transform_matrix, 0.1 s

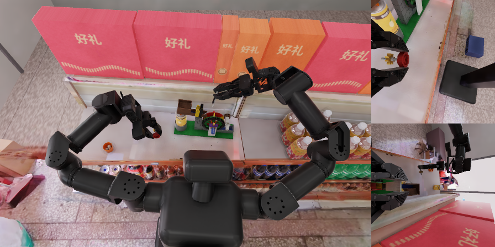R 477 -54 328, 1 87 -49, 100 -1 -1, 25. L 348 228 129, 0 -36 -93, -28 90 -34, 37. Camera -167 46 1088, 53 3 -85, 8 -100 1
right matrix: 0.012 1.000 0.008 0.477 0.492 -0.013 0.871 -0.054 0.871 -0.007 -0.492 0.328; gripper: 0.025
left matrix: -0.959 -0.283 -0.002 0.348 -0.264 0.897 -0.355 0.228 0.102 -0.340 -0.935 0.129; gripper: 0.037

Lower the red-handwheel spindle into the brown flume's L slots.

right matrix: 0.011 1.000 0.007 0.477 0.492 -0.012 0.870 -0.054 0.870 -0.006 -0.492 0.327; gripper: 0.014
left matrix: -0.985 -0.170 0.026 0.357 -0.162 0.869 -0.467 0.154 0.056 -0.465 -0.884 0.187; gripper: 0.026
